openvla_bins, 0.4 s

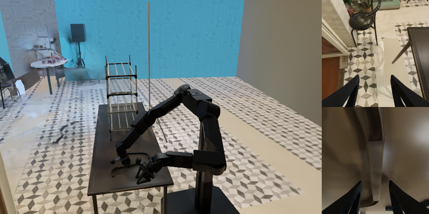R -255 446 1862, 30 85 44, -37 -32 87, 43. L -130 415 1380, -72 68 9, -20 -33 92, 50. Base. Camera 1074, 0 -94 -34

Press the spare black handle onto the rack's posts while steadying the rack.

127 128 129 129 127 129 107 128 128 128 128 128 128 128 128 128 128
